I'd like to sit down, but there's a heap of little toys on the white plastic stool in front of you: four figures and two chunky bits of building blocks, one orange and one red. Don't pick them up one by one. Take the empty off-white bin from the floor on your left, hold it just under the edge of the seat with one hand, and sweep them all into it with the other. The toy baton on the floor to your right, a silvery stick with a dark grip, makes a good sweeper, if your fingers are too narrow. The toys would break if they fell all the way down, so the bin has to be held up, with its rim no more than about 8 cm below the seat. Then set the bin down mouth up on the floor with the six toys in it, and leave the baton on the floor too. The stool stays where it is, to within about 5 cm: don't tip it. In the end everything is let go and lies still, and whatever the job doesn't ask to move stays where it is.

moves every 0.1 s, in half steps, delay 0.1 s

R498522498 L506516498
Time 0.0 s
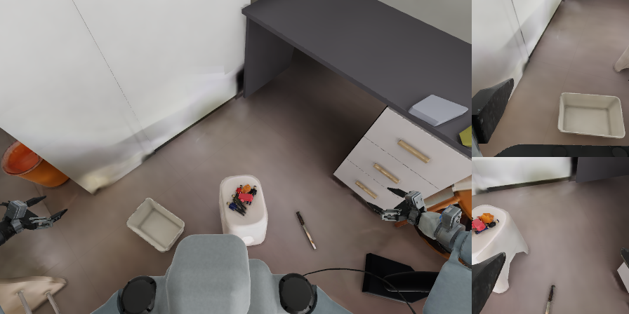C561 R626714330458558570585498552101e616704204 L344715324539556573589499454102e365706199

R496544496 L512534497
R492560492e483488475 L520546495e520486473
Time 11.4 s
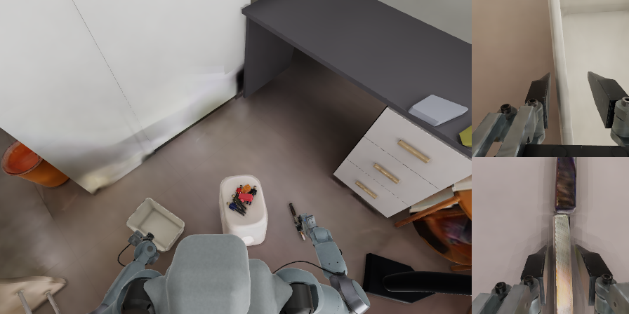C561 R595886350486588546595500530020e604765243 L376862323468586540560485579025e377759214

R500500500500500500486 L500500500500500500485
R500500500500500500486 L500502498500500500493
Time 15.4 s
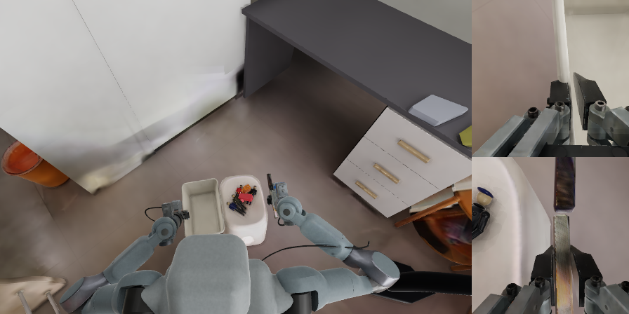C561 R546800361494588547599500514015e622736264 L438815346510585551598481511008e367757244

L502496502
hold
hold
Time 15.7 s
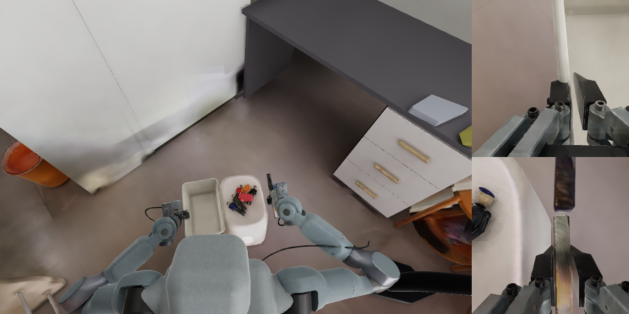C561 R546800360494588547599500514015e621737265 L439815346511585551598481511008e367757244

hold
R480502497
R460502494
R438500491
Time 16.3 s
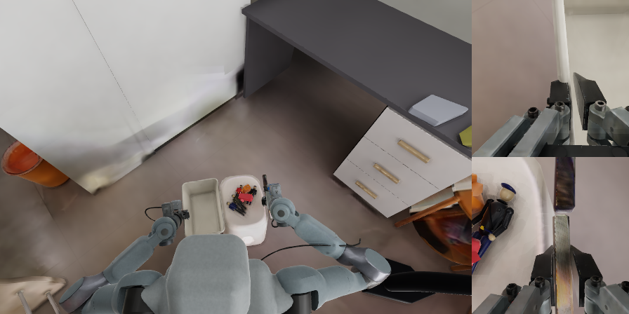C561 R539800359494588547599499513015e618742269 L439814347511585552598481511008e367757244

R436498492
R432500490
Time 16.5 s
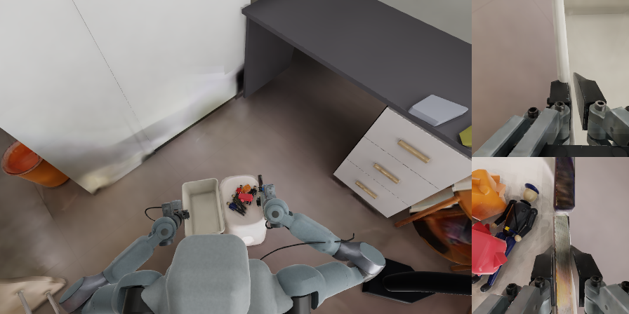C561 R533800359495588547599499513015e615744274 L439814347511585552598481511008e367757244

R434500490
R434500490e465514558
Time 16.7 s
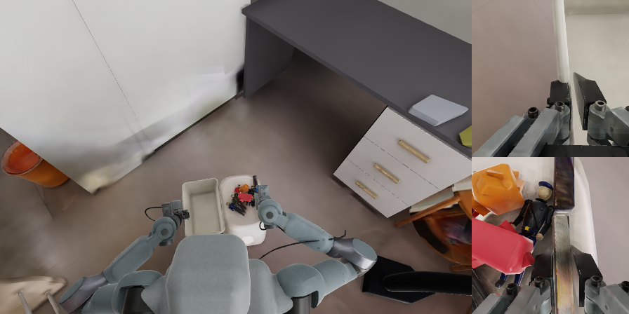C561 R525800357495588547599499513015e611749280 L439814347511585552598481511008e367757244

R434500490e464504564
R462500496
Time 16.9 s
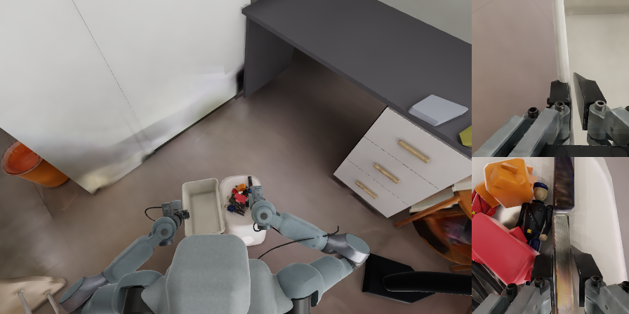C561 R520800356494588547599500513015e608750284 L439814347511585552598481511008e367757244

R466502498
R466502500e476496543
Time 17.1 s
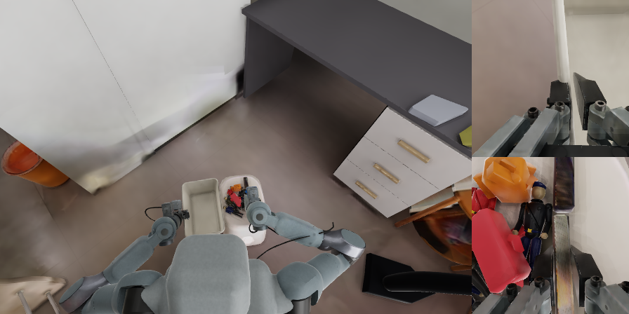C561 R516800356494588547599500514015e606750288 L439814347511585552598481511008e367757244

R458500498e477486549
R480500499
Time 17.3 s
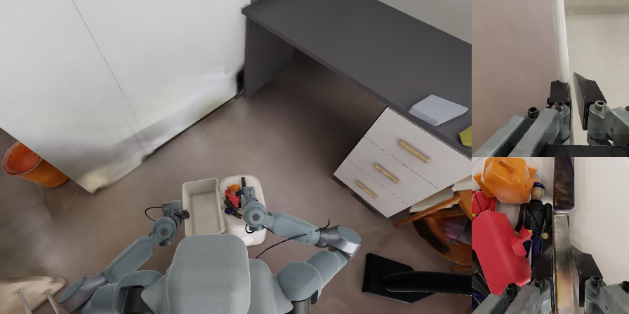C561 R512800355494588547599500514015e604750291 L439814347511585552598481511008e367757244

R482500499
R482500499e488480533
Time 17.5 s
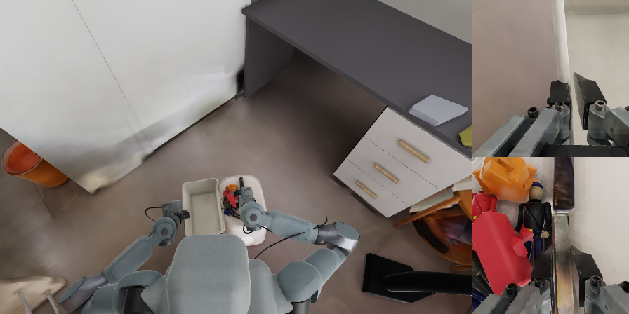C561 R510800355494588547599500514015e602749294 L439814347511585552598481511008e367757244

R478500499e492470540
R486500501
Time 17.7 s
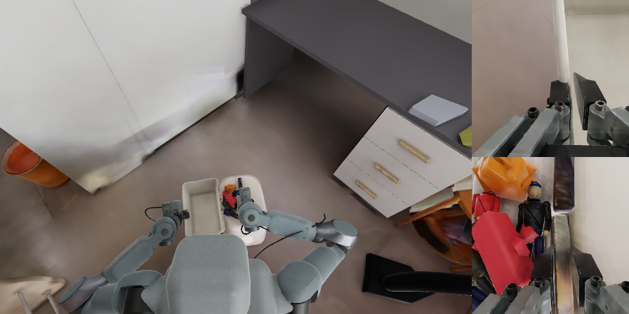C561 R508800355494588547599500514015e602748297 L439814347511585552598481511008e367757244

R488502501
R486500501e490478528
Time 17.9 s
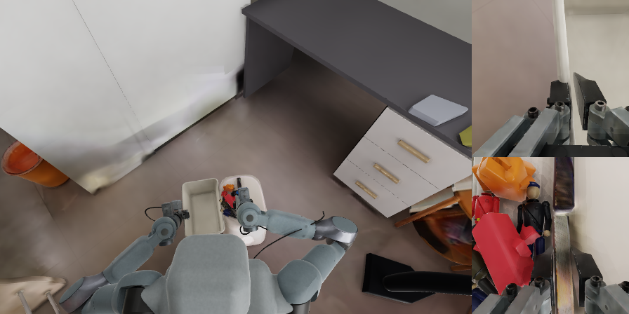C561 R507800355494588547599500514015e601746299 L439814347511585552598481511008e367757244

R488500501e492470534
R488500501
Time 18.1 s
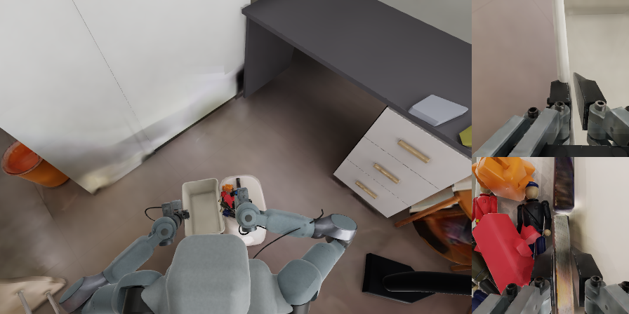C561 R506800355494588547599500514015e600744301 L439814347511585552598481511008e367757244

R490502501
R494500502e495484518
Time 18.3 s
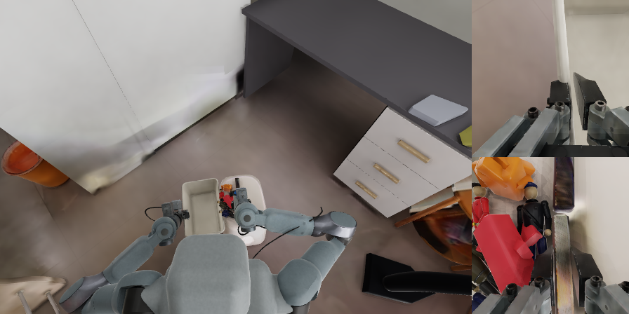C561 R505800354494588547599500514015e600742303 L439814347511585552598481511008e367757244

Re497482516
hold
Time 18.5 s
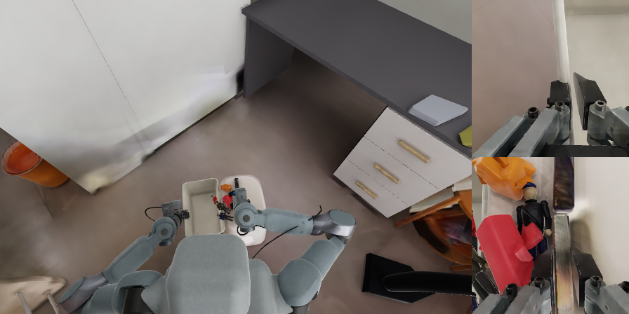C561 R504800354493588547599500514015e600741304 L439814347511585552598481511008e367757244

hold
hold
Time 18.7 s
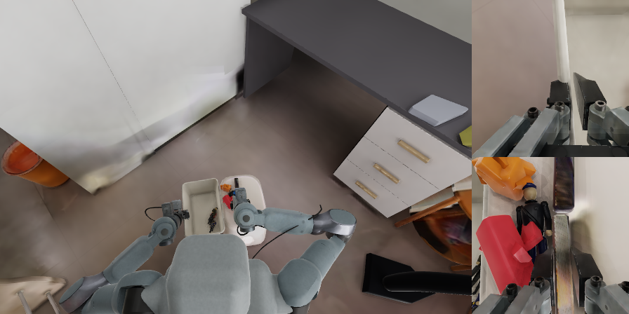C561 R504800354494588547599500514015e600740305 L439814347511585552598481511008e367757244

hold
hold
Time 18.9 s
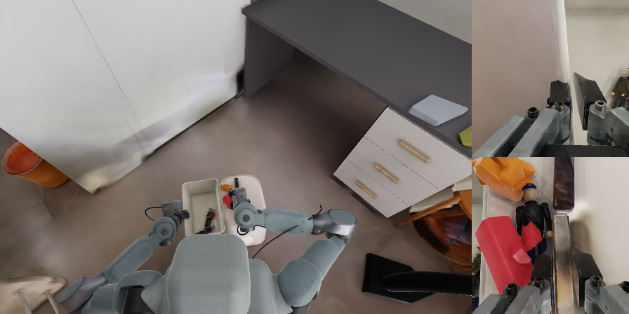C561 R504800355494588547599500514015e600740305 L439814347511585552598481511008e367757244

hold
hold
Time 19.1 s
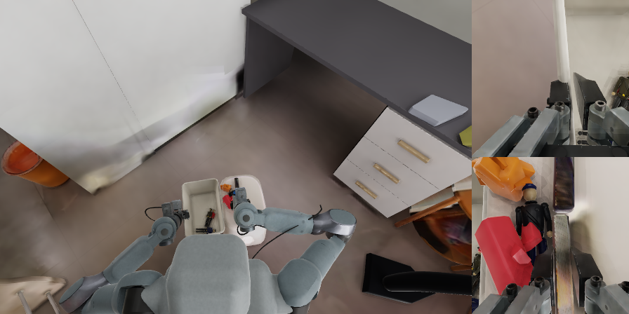C561 R504800355494588547599500514015e600740305 L439814347511585552598481511008e367757244

hold
hold
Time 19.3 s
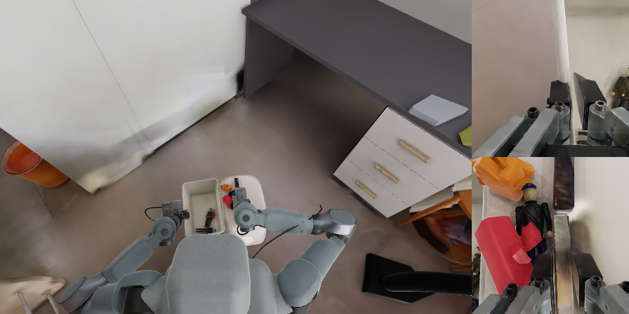C561 R504800355494588547599500514015e600740305 L439814347511585552598481511008e367757244

hold
R478500497
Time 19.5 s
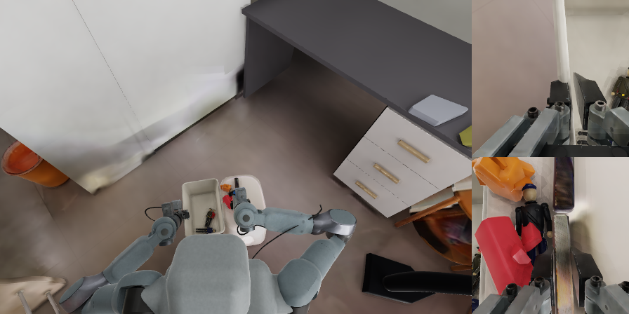C561 R504800355494588547599500514015e599741305 L439814347511585552598481511008e367757244

R456500494
R436500490
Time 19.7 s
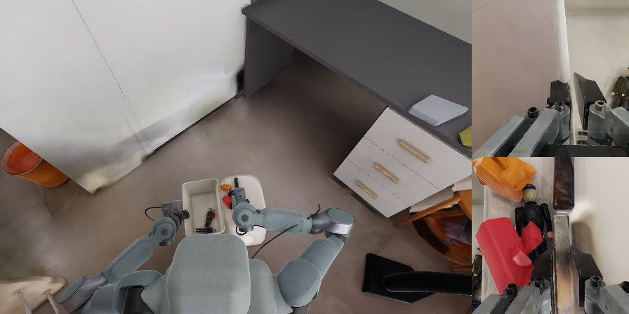C561 R502800354494588547599500513015e597741307 L439814347511585552598481511008e367757244

R436500492e440454575
R436500492e436440579
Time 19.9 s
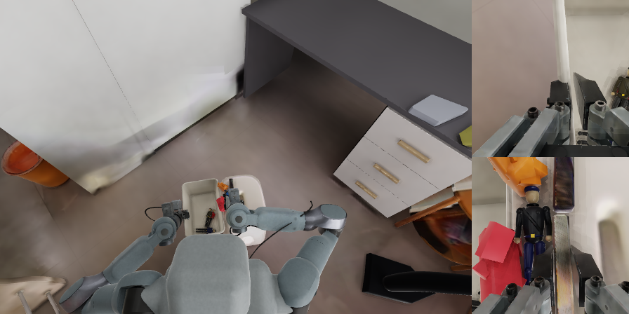C561 R495800353493588547599500513015e591740312 L439814347511585552598481511008e367757244

R440500495
R438500493
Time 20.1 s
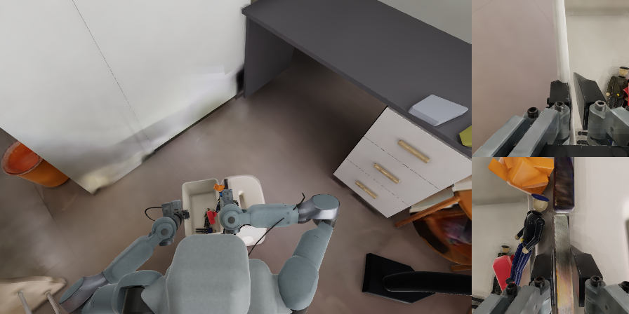C561 R489800353493588547599500513015e585735320 L439814347511585552598481511008e367757244

R442502493e429456552
R464500498e452452539
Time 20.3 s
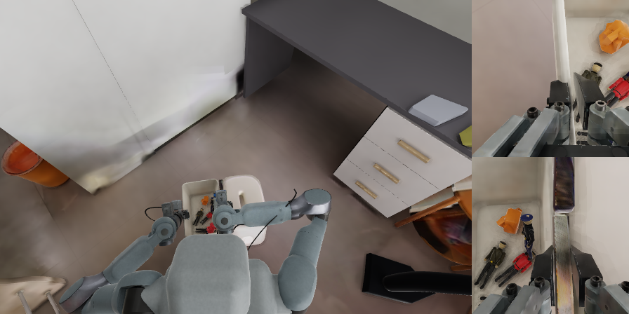C561 R483800351493588547599500513015e579732324 L439814347511585552598481511008e367757244

R472484500
R466472496
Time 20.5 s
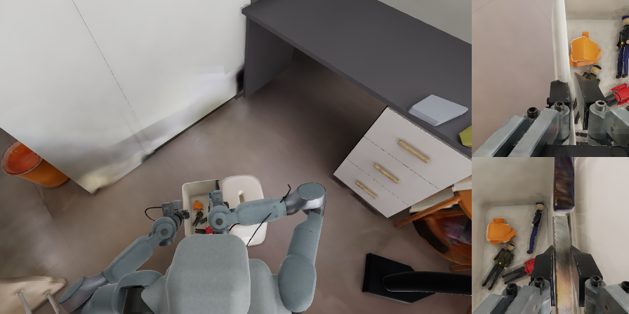C561 R479799351494588547599499513015e573727329 L439814347511585552598481511008e367757244

R470456496e462438528
R488446503e479422523
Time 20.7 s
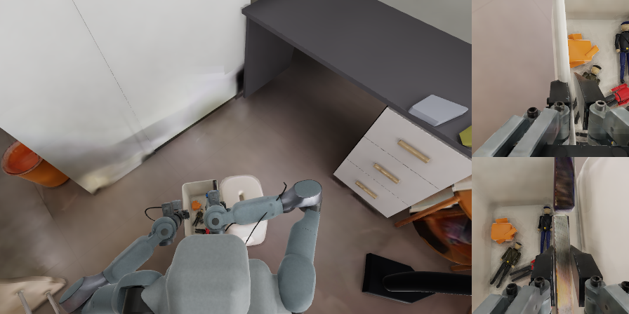C561 R476797350494588546599500513015e570724331 L439814347511585552598481511008e367757244

R496462506
R494488498
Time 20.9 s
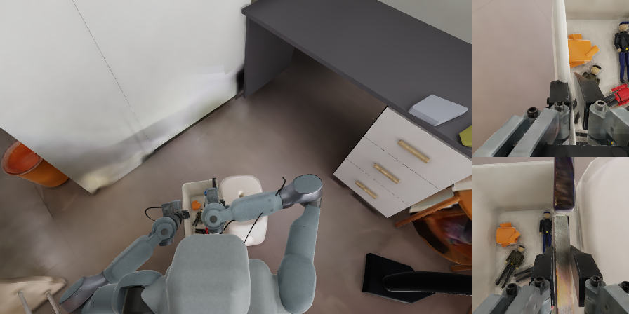C561 R476792351494588547599500513015e569717332 L439814347511585552598481511008e367757244

R496500494
R496500494
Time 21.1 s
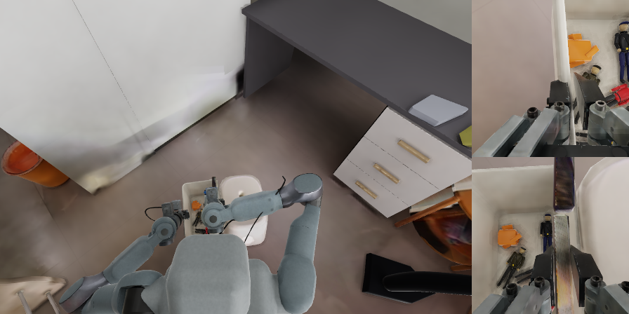C561 R476791351494588547599500513015e569716333 L439814347511585552598481511008e367757244

R496500494
R496500494
R498500496
hold
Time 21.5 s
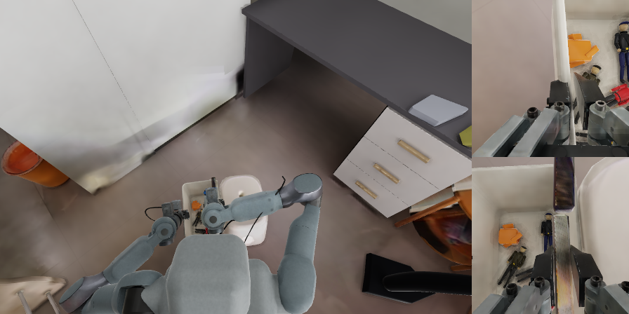C561 R475791351494588547599500514015e568716333 L439814347511585552598481511008e367757244

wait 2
R524502503 L484512493
R546502505 L469524488
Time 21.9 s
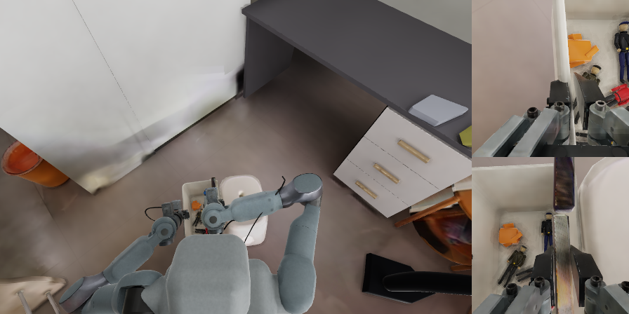C561 R476791351493588547599500514015e570716332 L438814347511585552597480511008e366756244

R564502510e559460481 L453538483
R564500508e559450479 L451542483e463436486
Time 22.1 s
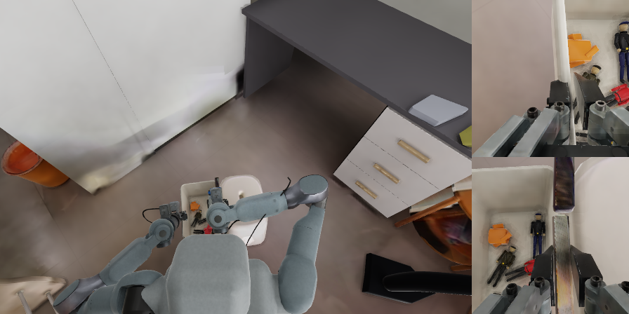C561 R481792351493588547599500514015e575714331 L435817345512585552597480511008e363752242

R569498512 L455546483498500500493e466438492
R570502508 L457550482
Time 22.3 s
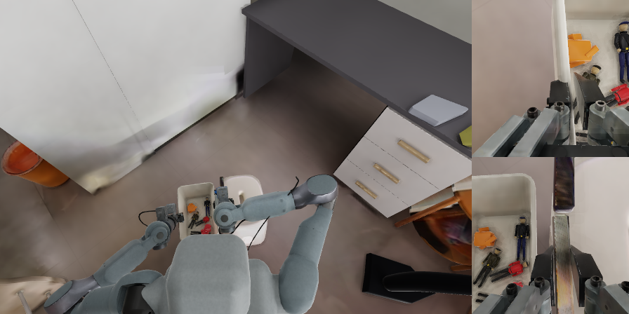C561 R487792352493588547599500514015e581710328 L431821344512584552597480511008e360746240

R568500508e562468463 L461556480
R568500508e558464461 L463556486498500500493
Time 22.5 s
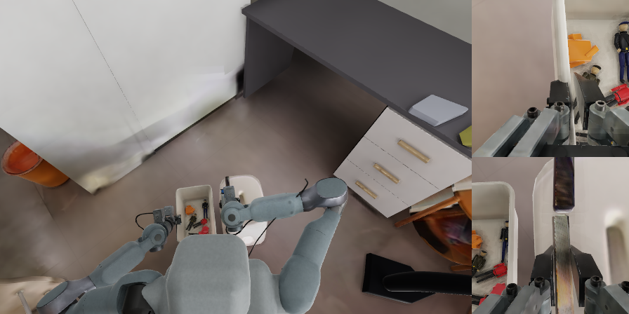C561 R494792353493588547599500514015e588708324 L427826343512584552597479510008e358742239

R568500510 L469558488
R568502508 L471560486498502500493
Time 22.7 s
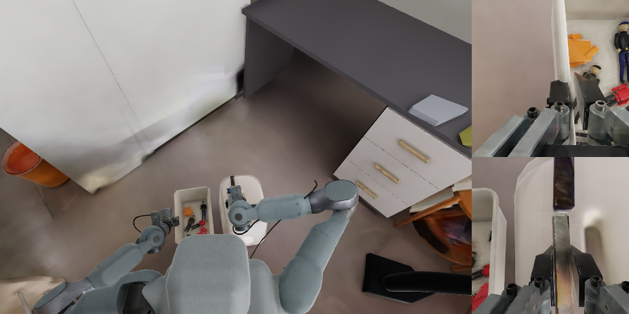C561 R501792354493588547599500514015e594704320 L424830342513584552597479510008e357740238

R568500508 L477562487
R568500508 L481564489e515526483
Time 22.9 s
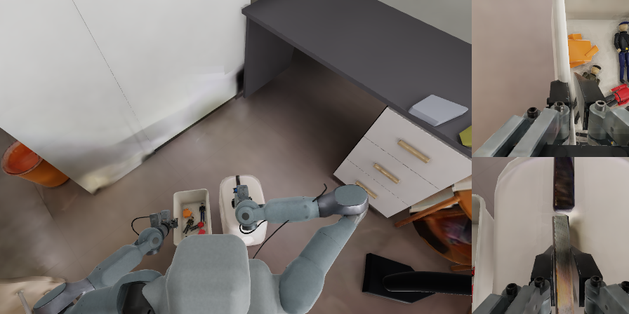C561 R508792354493588547599500514015e601703315 L422836341514584552597478509008e358741237

R568500508 L486566491e519534483
R568502508 L488564491498500498493
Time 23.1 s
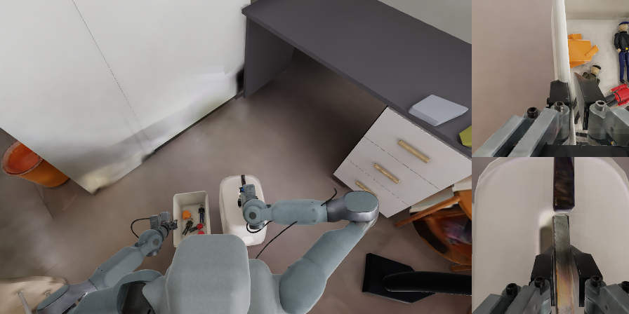C561 R514792355493588547599500514015e607703308 L421842341514584552597479508008e359743236

R568500508 L488556493
R568500508 L488550495
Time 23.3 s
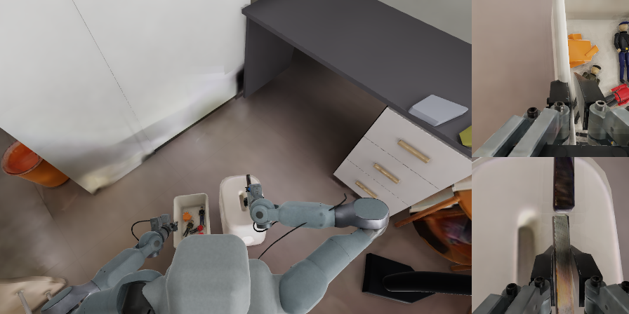C561 R521793356493588547599500514015e612702302 L420848340515584552597478508008e361746235

R568500510e544514426 L492540496
R568502510e540516426 L494534496e515522491
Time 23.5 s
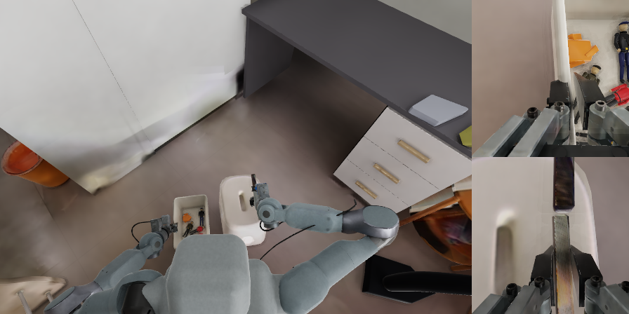C561 R528793357493588547599500515015e617702294 L419852340515584551597478508008e362748235

R568506508 L494526498e515520491
R570508510 L496522498
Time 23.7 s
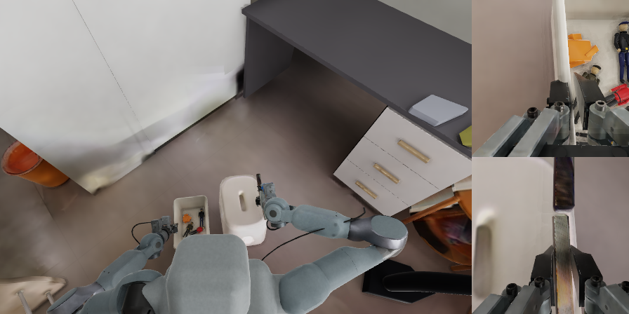C561 R535793357493588547599500515015e622703285 L419856340515584552597478508008e363750234

R570516510 L494520498
R568522510 L498516498
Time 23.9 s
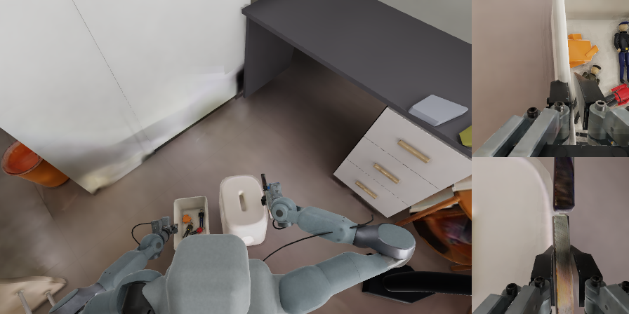C561 R540794358493588547599500515015e624703280 L419857339515584551597478508008e364751234

R564532508 L498514498
R560542505 L498514498
